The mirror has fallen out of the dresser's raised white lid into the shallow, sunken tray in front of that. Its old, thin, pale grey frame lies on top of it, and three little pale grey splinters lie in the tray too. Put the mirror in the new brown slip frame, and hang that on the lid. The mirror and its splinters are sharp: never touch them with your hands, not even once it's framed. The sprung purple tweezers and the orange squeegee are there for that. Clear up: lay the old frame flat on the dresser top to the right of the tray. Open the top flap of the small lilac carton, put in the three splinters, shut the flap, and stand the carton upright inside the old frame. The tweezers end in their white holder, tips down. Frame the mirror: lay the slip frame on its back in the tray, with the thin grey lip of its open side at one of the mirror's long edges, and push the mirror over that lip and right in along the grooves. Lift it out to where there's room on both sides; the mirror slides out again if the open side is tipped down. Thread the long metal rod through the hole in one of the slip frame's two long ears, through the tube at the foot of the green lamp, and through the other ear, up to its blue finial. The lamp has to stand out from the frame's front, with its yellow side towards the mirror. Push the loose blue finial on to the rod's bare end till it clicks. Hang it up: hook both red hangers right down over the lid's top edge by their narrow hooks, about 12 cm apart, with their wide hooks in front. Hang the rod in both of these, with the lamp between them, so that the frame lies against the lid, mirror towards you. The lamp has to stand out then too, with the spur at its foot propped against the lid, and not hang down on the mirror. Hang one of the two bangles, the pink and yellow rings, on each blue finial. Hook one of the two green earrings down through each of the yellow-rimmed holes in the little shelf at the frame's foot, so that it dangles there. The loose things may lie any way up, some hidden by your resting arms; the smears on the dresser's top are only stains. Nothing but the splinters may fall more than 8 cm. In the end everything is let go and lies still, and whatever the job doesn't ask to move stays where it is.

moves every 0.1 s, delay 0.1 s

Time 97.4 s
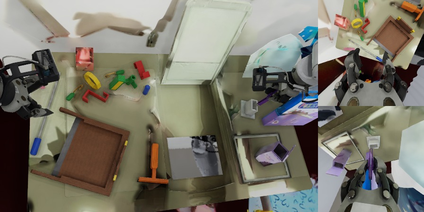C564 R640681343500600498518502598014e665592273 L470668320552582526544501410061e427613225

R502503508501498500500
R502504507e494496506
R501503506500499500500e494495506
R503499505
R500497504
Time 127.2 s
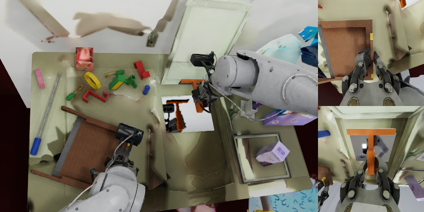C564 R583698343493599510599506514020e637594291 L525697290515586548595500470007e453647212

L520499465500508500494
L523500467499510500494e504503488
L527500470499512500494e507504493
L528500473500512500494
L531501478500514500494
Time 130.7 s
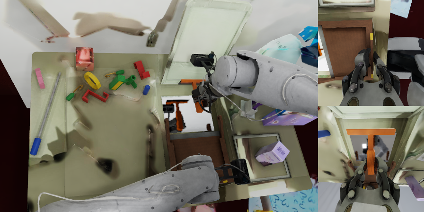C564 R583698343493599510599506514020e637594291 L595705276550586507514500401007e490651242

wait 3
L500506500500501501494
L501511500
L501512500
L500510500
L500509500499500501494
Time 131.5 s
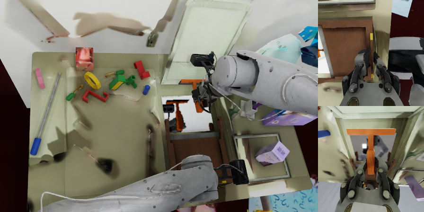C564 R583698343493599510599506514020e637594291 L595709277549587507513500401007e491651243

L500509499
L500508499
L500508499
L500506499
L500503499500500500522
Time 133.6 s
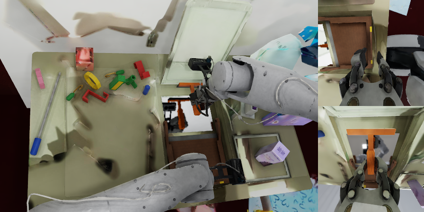C564 R583706343492599511599506514020e635598291 L586701276548588507515499401027e483651241

R500518498 L470483505501496499500
R501517499 L467487506500495499500
R500517499 L464489508500494500500
R500512499 L477492505500496500500
R500506500 L477491505500496500500
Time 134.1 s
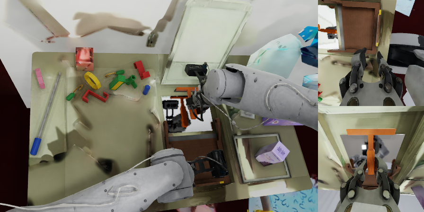C564 R583714342493599511599506514020e633603291 L571695279548587511523500403027e469649238

L471489506500495499500
L464488508500494499500
L476492505500497500500e477489499
L477492505500497500500e477488500
L471489507501496499500
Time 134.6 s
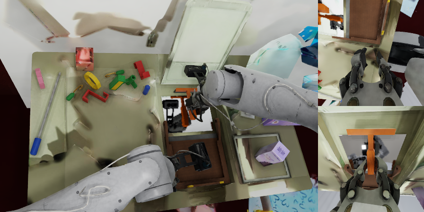C564 R583714342493599511599505514020e632603291 L558691281547587514529499404027e459645235

L464488509501494500500
L476492506500496500500
L477492505500496500500
L471489506501495499500
L466488508501494499500
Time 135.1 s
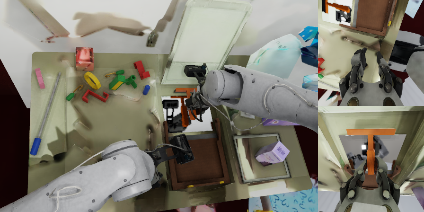C564 R583714342493599511599505514020e632603291 L543686284546587519537500407027e448639231

L476492505500496500500
L481493504500497500500
L483493503500497500500
L482494504e485486496
L486495503501498499500e488487497
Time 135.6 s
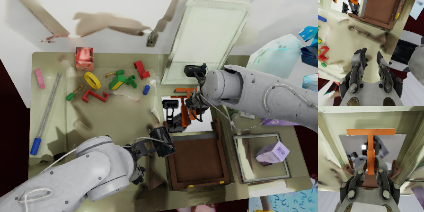C564 R583714342493599511599505514020e632603291 L533683286545587521543500410027e440634227

L488495504
L491496502500499500500
L493497501
L494497501500499500500
L494496501
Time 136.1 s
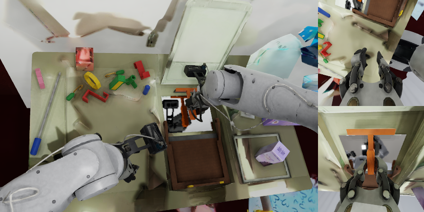C564 R583714342493599511599505514020e632603291 L528681287544587523545500411027e437630226

L494496501500499499500
L495497501
L497499501
L500499500
hold
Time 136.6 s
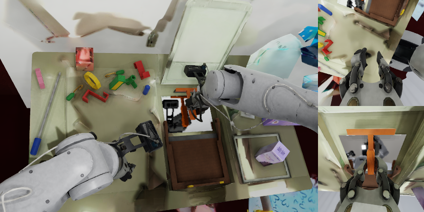C564 R583714342493599511599505514020e632604291 L526680288545586523546500411027e435628225

hold
R500503500500499499490
R500507500499499498490
R500510499
R500510499
R500506499
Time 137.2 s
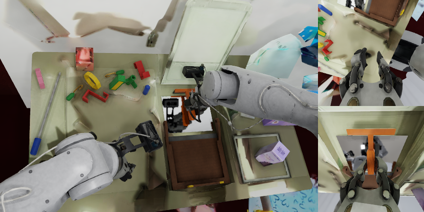C564 R583717342495599510599504515020e630605292 L526680287545586523546500411027e435628225

R500502496498500500490
R501501493497500500490
R501501492497500500490
R501501491497500500490
R501500490496500500490
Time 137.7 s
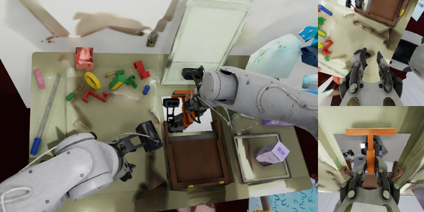C564 R583718340495600508599504515020e630606291 L526680287545586523546500411027e435628225

R502500492496500500490
R502500495
R501500498
R501500498
R501500498
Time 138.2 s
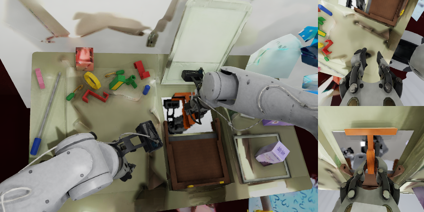C564 R583718338495600504599504515020e630605292 L526680287545586523546500411027e435628225

R501500498
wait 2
R501500498498500499490
R500500497496500499490
R500500494496500500490
R500500489495500500490
R501500486495500499490
R502500486496500499490
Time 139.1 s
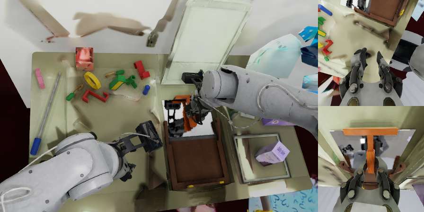C564 R584718334496600497599504514020e629605292 L526680287545586523546500411027e435628225

R502500483495500500490
R503500481495500500490
R503500478495500499490
R504500475495500499490
R504500473495499500490
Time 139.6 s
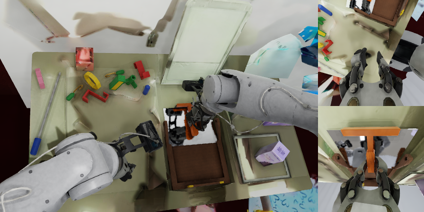C564 R585718325497599489599504514020e632604291 L526680287545586523546500411027e435628225

R504500473495500500490e513503495
R504500473495500499490e513504494
R503501473495500500490
R502501471496500500490
R503501469
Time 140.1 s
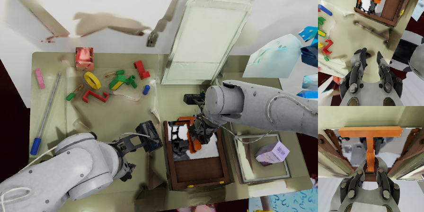C564 R587718312498598482599504514020e638605289 L526680287545586523546500411027e435628225

R503500467
R503500470498500500490
R502500481
R502500485
R502500485499500500490
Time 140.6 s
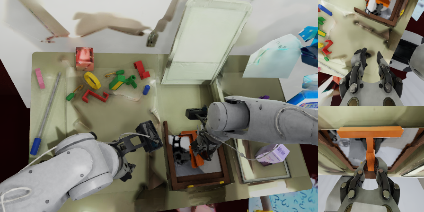C564 R589718300499598481599504514020e644605287 L526680287545586523546500411027e435628225

R501500484
R501501487
R501501492
R501500493
R501500492e499495502
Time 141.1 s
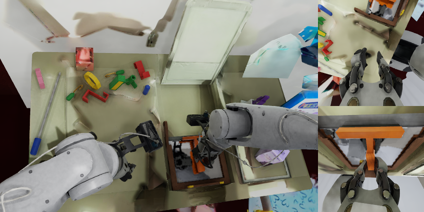C564 R589718295499598480599504514020e646605285 L526680287545586523546500411027e435628225

R501501493e498494503
R501500494
R500499494
R499499494
R500500497
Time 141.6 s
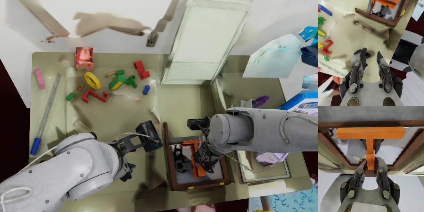C564 R590718292499598480599504514020e646603286 L526680287545586523546500411027e436629225

hold
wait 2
R499493504 L514505497500502502500
R499486509 L528509494500504503500
R498481514 L537510491499505502500
R499487511 L523506495499503501500
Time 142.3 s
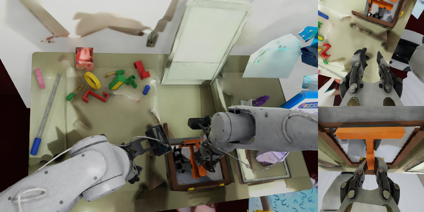C564 R590714293499598479599504514020e647601286 L535683285543588521542501409027e441634229

R501483511501498501490 L522507495499503501500
R503476512501496501490e502476502 L527510495500504503500
R504470517503495501490e503472501 L536511492499506502500
R503480512503497500490 L523507495499504501500
R507487511504494501490 L522508496500503502500e515503518
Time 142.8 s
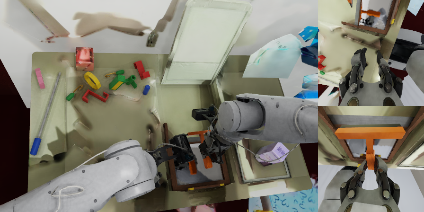C564 R590704298498598480598505519020e648593286 L548687283543589516536500407027e452640236

R513489511504490502490 L528510495500504503500e521503522
R515486514505489502490 L535511492500506503500
R510491510504494501490 L521507496500504502500
R510492509504493501490 L522507495499503502495
R512491510505489502490 L528510495499504503495
